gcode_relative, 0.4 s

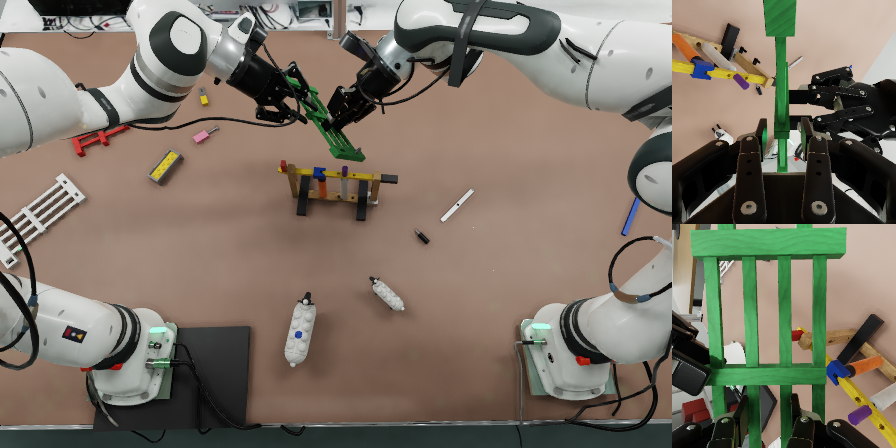R 418 35 302, -38 67 -64, 33 -54 -77, 37. L 427 86 342, -15 -74 -66, 39 -66 64, 34. Camera -85 30 1055, 34 0 -94, -1 -100 0

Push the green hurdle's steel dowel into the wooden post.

T1 G91 G1 X0.1 Y-0.3 Z0.0 A0.0 B0.0 C0.0 S0.0
T2 G91 G1 X-0.8 Y-2.5 Z-2.4 A0.0 B0.0 C0.0 S33.5
